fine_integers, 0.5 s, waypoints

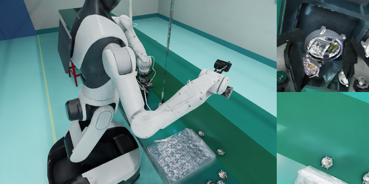R 453 -440 361, 73 32 -60, 40 -92 0, 120. L 332 117 38, 0 0 -100, -96 27 0, 34. Camera -228 -853 886, 36 69 -62, 88 -47 0
45292,-43984,36065,-26047,-5434,-13027,12020,33198,11748,3803,-18919,25067,46,3415

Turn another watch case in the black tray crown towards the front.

45292,-43984,36065,-26047,-5434,-13027,12020,33099,11621,3737,-27085,15894,-33,3046
